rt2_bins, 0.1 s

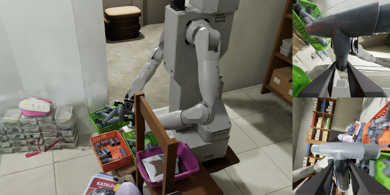R 433 -15 253, 38 92 7, 19 0 -98, 38. L 385 1 240, 2 -99 -16, -28 -16 95, 29. Base. Camera 790 1456 1411, -27 -78 -56, -95 32 0

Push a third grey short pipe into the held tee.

0 128 128 128 128 128 128 255 127 129 130 129 134 122 255 128 128 128
